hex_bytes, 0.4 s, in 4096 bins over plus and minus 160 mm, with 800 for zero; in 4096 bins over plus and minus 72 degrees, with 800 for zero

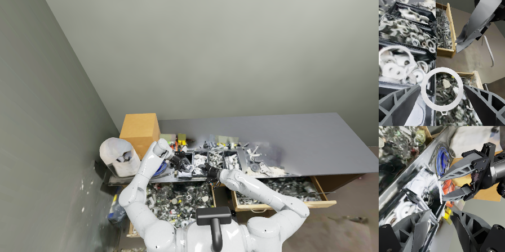R 52 989 486, -72 49 49, -37 -87 33, 35. L -25 1022 508, 71 67 -21, -1 -29 -96, 63. Camera 1334, -2 76 65, 100 2 0

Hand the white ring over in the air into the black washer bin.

83981782F80D82379E9A585C7CC8227EB80980CB74
